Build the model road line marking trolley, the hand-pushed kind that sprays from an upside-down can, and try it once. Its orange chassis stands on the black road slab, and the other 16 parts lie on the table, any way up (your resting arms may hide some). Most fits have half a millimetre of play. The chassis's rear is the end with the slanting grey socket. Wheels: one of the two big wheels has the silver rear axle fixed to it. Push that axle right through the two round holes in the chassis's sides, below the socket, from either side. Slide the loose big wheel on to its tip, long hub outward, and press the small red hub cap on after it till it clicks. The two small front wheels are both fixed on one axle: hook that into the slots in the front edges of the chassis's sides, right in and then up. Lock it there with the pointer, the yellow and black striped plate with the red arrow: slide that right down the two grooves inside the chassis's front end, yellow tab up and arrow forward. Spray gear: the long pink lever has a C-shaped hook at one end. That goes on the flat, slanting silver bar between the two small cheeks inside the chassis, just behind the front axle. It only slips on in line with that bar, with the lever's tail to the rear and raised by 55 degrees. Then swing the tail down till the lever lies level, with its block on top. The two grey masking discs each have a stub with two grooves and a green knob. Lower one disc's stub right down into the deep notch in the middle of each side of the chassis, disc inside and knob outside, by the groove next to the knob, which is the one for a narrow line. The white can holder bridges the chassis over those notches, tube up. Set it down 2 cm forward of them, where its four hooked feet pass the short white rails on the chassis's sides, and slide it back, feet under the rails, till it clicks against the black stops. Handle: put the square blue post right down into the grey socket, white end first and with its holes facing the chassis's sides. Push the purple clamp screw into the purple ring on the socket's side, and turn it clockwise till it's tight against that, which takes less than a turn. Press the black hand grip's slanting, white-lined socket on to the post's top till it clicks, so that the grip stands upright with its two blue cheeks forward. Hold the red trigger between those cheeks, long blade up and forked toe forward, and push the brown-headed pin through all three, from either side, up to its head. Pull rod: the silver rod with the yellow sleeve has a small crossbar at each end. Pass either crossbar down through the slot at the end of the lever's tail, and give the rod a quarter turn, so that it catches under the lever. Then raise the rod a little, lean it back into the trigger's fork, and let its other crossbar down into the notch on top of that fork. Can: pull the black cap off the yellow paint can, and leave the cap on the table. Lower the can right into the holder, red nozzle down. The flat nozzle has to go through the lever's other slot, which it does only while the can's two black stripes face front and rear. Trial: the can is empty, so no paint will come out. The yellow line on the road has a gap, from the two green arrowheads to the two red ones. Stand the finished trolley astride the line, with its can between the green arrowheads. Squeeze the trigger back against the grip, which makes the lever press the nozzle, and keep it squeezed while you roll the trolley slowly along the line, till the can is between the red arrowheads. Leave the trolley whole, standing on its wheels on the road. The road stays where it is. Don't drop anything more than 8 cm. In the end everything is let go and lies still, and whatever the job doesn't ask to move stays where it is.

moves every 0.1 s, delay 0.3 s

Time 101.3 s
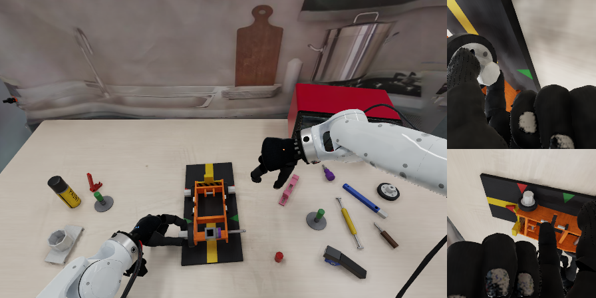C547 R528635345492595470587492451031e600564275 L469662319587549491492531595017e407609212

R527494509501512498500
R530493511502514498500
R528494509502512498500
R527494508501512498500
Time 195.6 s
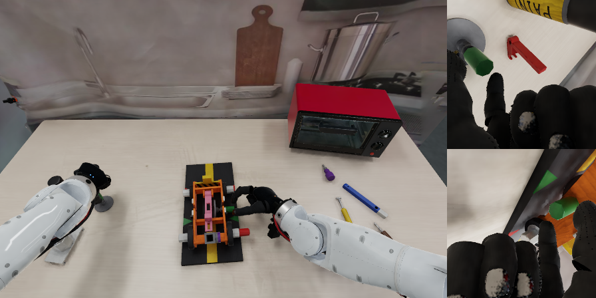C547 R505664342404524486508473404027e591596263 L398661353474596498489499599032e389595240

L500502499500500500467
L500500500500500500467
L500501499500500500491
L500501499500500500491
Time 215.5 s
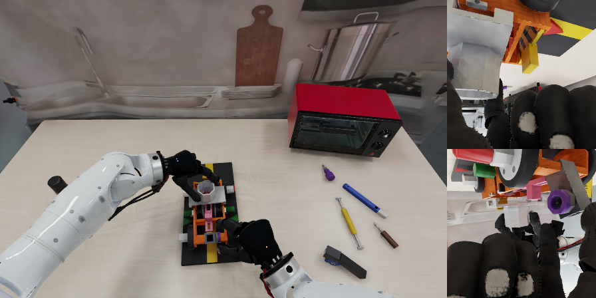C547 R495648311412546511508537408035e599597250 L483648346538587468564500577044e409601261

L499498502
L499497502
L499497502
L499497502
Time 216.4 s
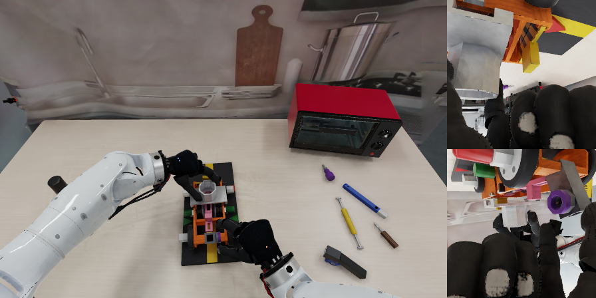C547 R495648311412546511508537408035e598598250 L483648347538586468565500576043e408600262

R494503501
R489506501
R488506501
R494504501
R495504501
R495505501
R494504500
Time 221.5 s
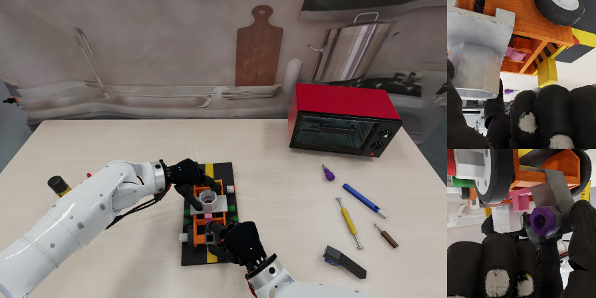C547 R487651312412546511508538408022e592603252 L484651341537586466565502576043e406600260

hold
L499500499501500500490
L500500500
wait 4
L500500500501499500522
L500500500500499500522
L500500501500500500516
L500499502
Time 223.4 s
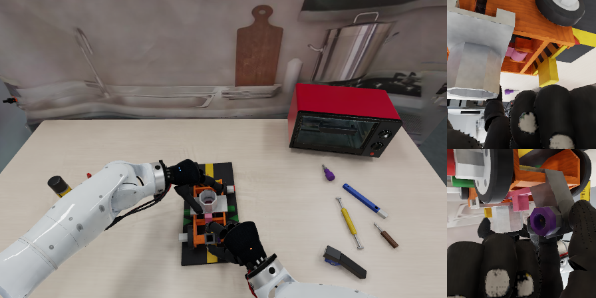C547 R487651312412546511508538408022e592603252 L484651341537586466565502576059e405600260

L496492504
L497494503
L499496501
L499498500
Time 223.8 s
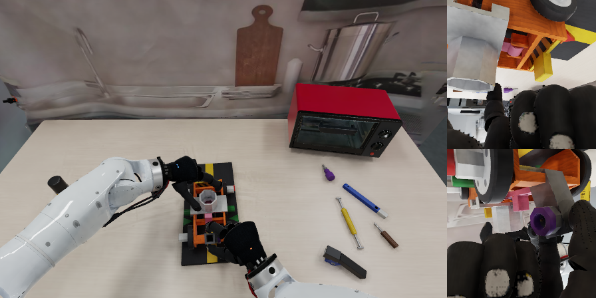C547 R487651312412546511508538408022e592603252 L483649342537586466565502576059e405599260

hold
hold
hold
hold
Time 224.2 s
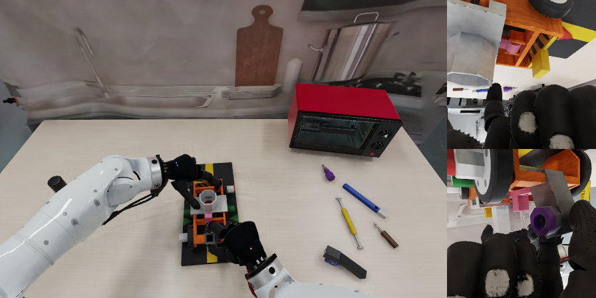C547 R487651312412546511508538408022e592603252 L482648342537587467565501576059e404599260

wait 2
R501500500500500500520
R501500500500500500520
R500500500500500500512
R498496500
R498496500
R498496500
R498497500
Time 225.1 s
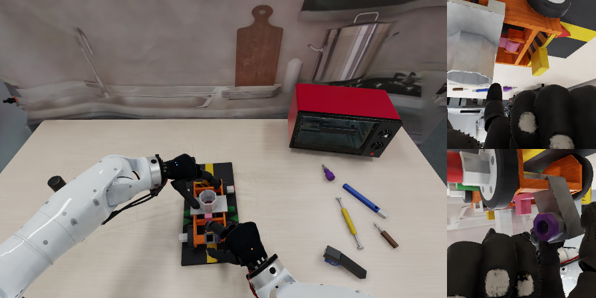C547 R488653312412547511508537407035e592603252 L482648342537587467565501576059e404599260

R503495500
R507494499
R511495499
R510494499
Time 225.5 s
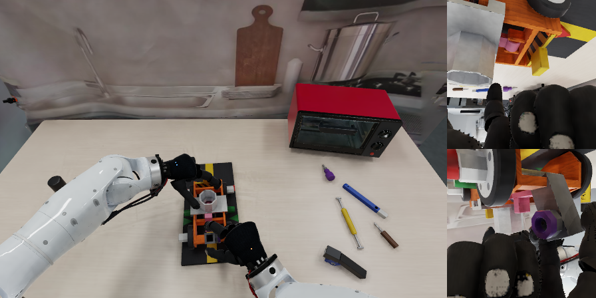C547 R488651312412546511508538408035e593602251 L482648342537587467565501576059e404599260

R517489501499502498500
R523484503498504497500
R527480508496506496489
R527477510494508495489
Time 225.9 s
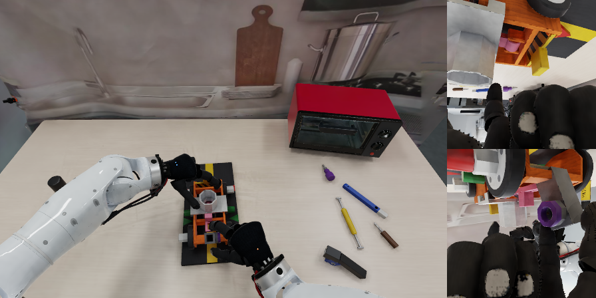C547 R493649311413547512508537407035e597599250 L482648342537587467565501576059e404599260

R525476511495508494500
R526481512495507494500
R531487514495508494500
R533490515495508494500
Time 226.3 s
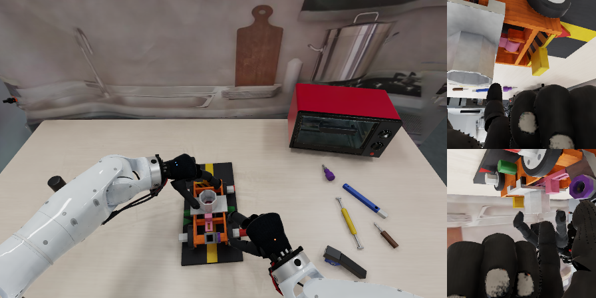C547 R503642314417554516501531405027e604591248 L482648342537587467565501576059e404599260

R521493509497505497500
R522494510497506496500
R529496512495508494500
R534494516495508494500
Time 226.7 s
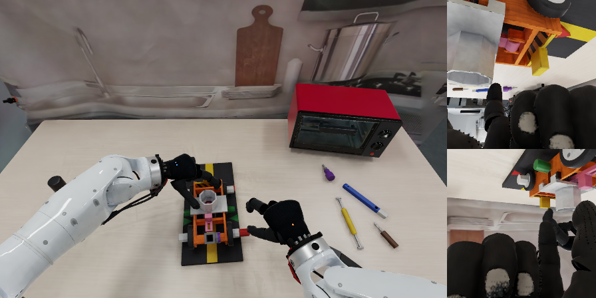C547 R515637319424562520493524403027e611582246 L482648342537587467565501576059e404599260

R522495511497505496500
R523496511497506496500e505492492
R529498512495507495500e506491492
R535497515494509493500 Le497496502
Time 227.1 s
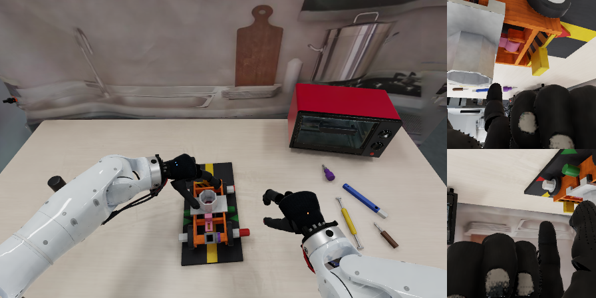C547 R526636324431569523485518403027e614577244 L482648342537587467565501576059e404599260

R523498510496506495500 Le497496502
R522496511497505496500
R530499512495507495500
R536497516495509494500
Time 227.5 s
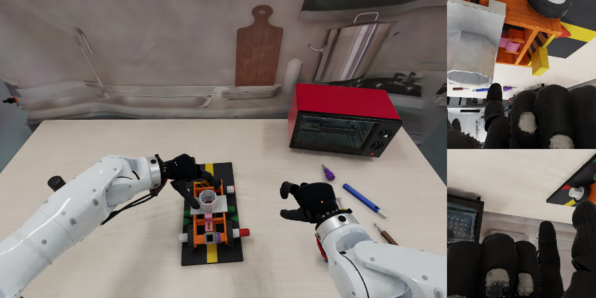C547 R536636328438575524478513403027e616573242 L482648342537587466565501576059e404598260

R524498511497506495500
R524498511497506495500
R530499513495507494500
R537498516495509493500
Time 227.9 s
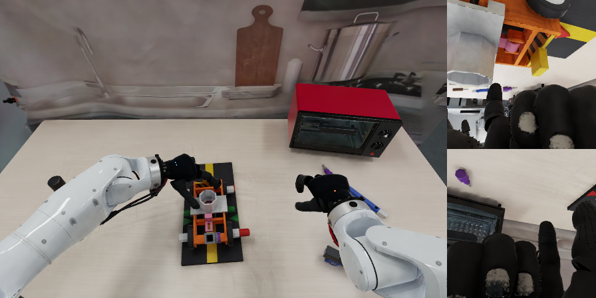C547 R548636333446581524469508405027e617569241 L482648342537587467565501576059e404598261

R524497512498506496500
R524498511497506496500
R531501512495508494500
R537499516495509493500
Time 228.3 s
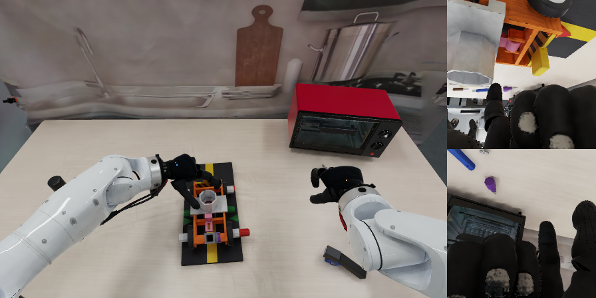C547 R558636337455586524461505408027e618567242 L482648342537587467565501576059e404598261

R524499511497506496500
R523500512497506496500e498505502
R529504513495507494500e497507504
R535504515495509494500
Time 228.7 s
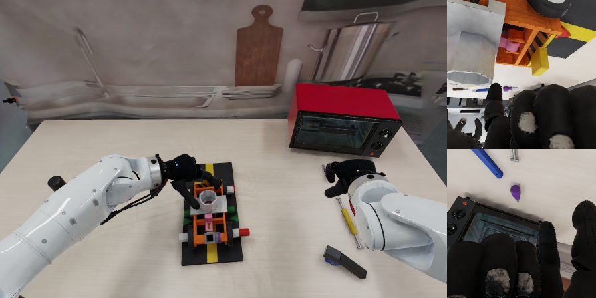C547 R569636341463590521453501412027e618566243 L482648342537587467565501576059e404598261

R523503509496506496500
R522503511497506496500
R528508512495507495500
R534510513494509494500
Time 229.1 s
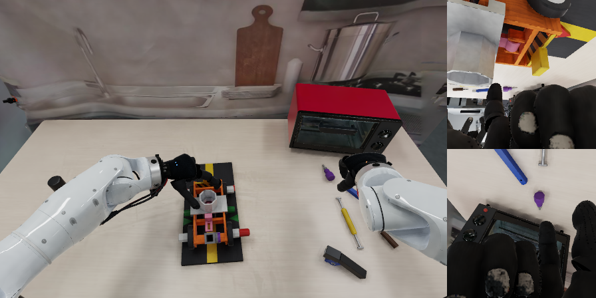C547 R581638346472594518444500417027e616568245 L482648342537587467565501576059e404598261

R523506509496506496500
R519511508496506496500
R524519510495507494500
R528523511494509493500e487517516
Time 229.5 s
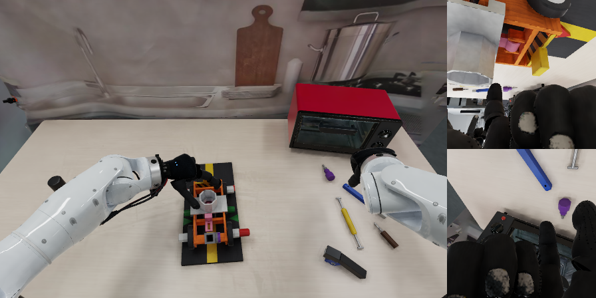C547 R590641350480597515437499423027e615570249 L482648342537587467565501576059e403598261

R519514506496506496500e491513509
R513519504496506497500
R515525505495507495500
R513526504495507495500
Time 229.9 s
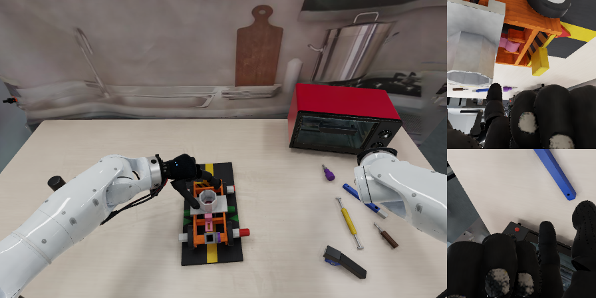C547 R599647354489599510430499429027e611574255 L482648342537587467565501576059e403598261

R513520503496506496500
R508512502497504497500
R506510501498503498500e492511503
R504510501499502498500e492512501
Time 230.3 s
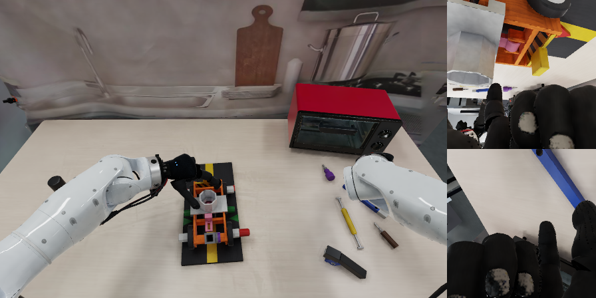C547 R603656356495600504424499435027e606579260 L482648342537587467565501576059e403598261

R504513499498503499500
R504510499
R503507500
R503507500499501499500
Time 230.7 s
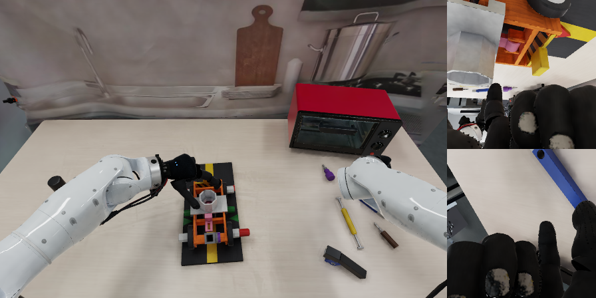C547 R605660356498600502422500438027e603583262 L482648342537587467565501576059e403598261

R502508500499502499500
R503508500
R503506500e494509499
R502503499e496507498
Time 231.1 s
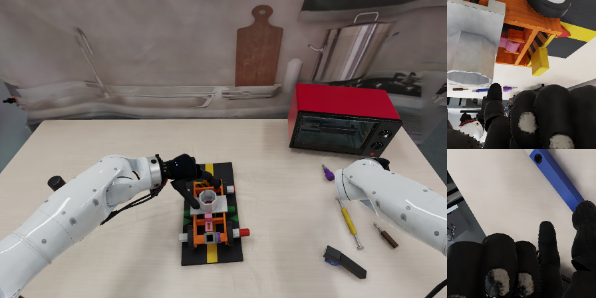C547 R606664357499600501421500439027e600585263 L482648342537587467565501576059e403598261

R500502498
hold
hold
R501508500499501500500
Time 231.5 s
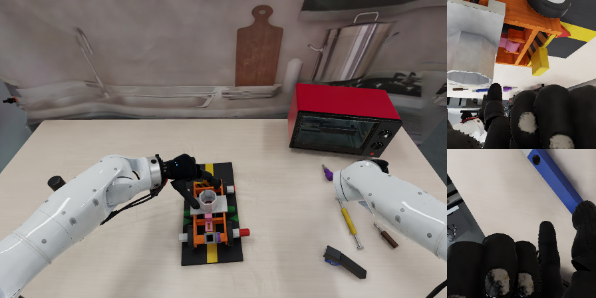C547 R607665357500600501420501439027e599587263 L482648342537587467565501576059e403598261

R501514500
R500514500
R501511499
R501509500
R501507500
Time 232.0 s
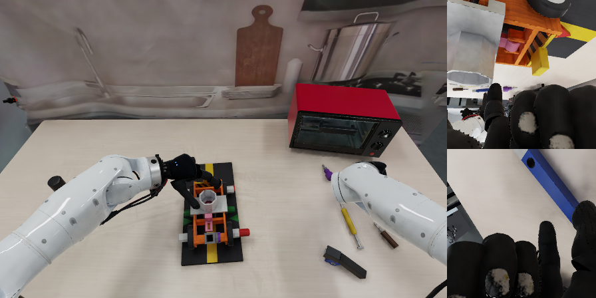C547 R607669357500600500420500440027e597589264 L482648342537587467565501576059e403598261

R500506500
R500507500
R500508499e494509497
R500505499500500500488e496508497
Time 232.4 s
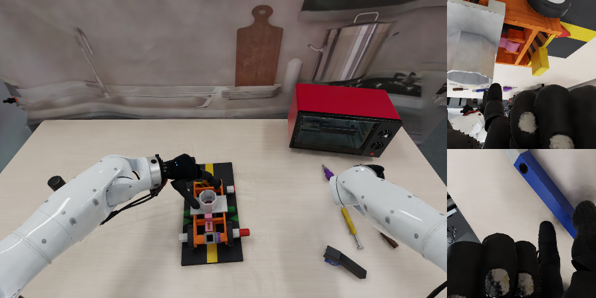C547 R607672357500600500420500440027e595591264 L482648342537587467565501576059e403598261

R500503498499501501488
hold
hold
R500499502
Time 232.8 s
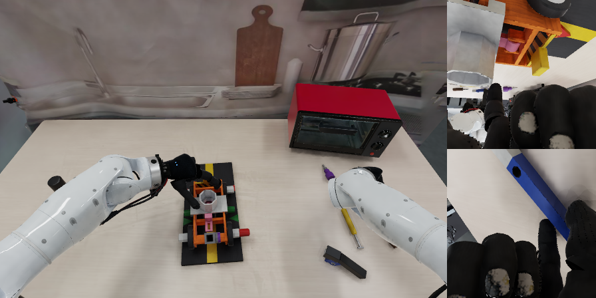C547 R607674357500600500420500440017e594593264 L482648342537587467565501576059e403598261

R500499501
R500501501
R501503500
R500503500500500500487
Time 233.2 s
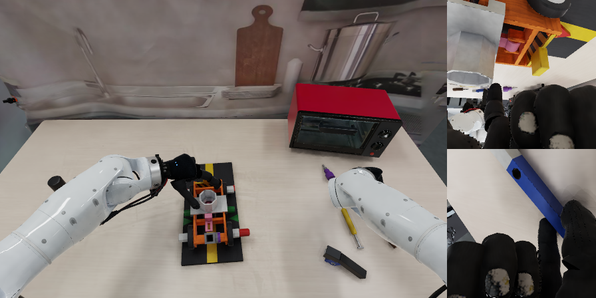C547 R607674357500600499420499440014e593593264 L482648342537587467565501576059e403598261

R500502500500500500487
R500501500500500500494
R500501499500500500494
R499501499500500500494
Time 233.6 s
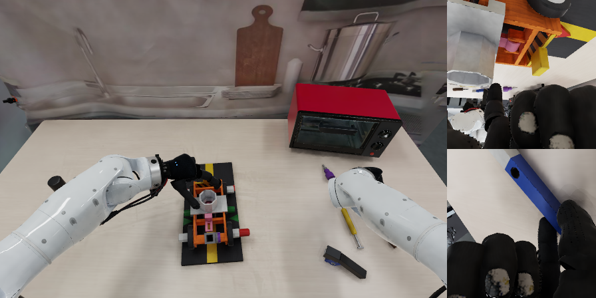C547 R607675357500600499420500440010e594592264 L482648342537587467565501576059e403598261

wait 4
R497490498501498502494
R494480496502497503494
R485477493505495506494
R473481489507493509494
R473486487506493509494
R474486488506493509494
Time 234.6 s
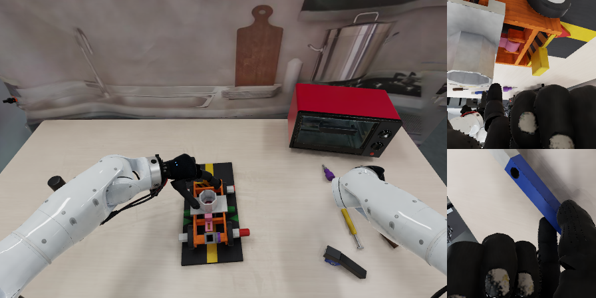C547 R605670355497600502422498438010e598591261 L482648342537587467565501576059e403598261

R473485487507493509494e512500473
R474486487507494508494e510502474
R473486487507493509494
R473485487507493510494
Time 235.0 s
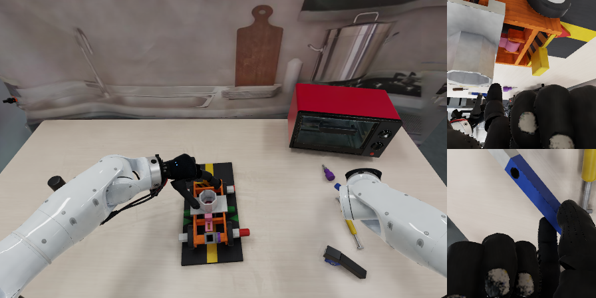C547 R594665350483598509429494430010e605588251 L482648342537587467565501576059e403598261

R475486487507493508494
R474486487507493508494
R472486486507492509494
R475486487506493509494
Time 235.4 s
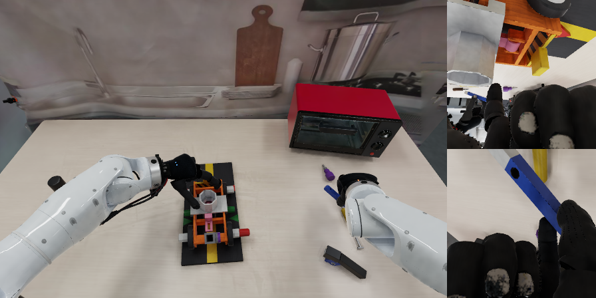C547 R582659345468593516437492423010e609588242 L482648342537587467565501576059e403598261

R475487486506493509494
R473485487507493509494e503499481
R475487487506493508494e502500483
R474487487507493509494 L500495501498498499500
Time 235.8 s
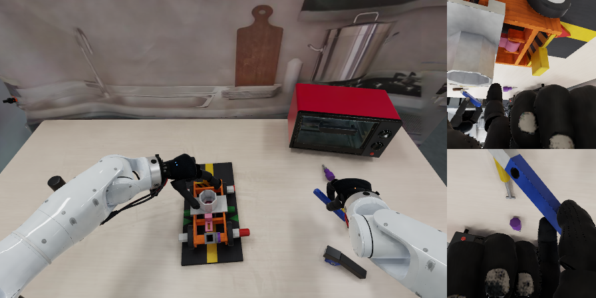C547 R570654339454586521447492416010e612585234 L482648342537587467565501576059e403598261

R473486486507493509494 L499489501495496499500
R475488487506493508494 L498488501495495499500
R475487487507493508494 L501490497494494499500
R473486486507493509494 L505492491491492498500
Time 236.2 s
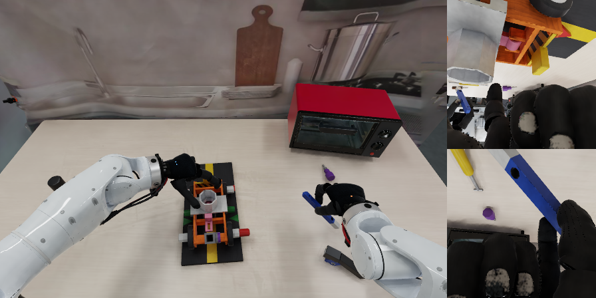C547 R557649332439576523458494409010e613584228 L482646342539585464563504578059e403598260

R474488487506493509494 L506493490490492498500
R474488488506493509494 L506493490490493498500
R473487487507493509494 L507492490490492498500
R474488487506494509494 L506493491491492499500
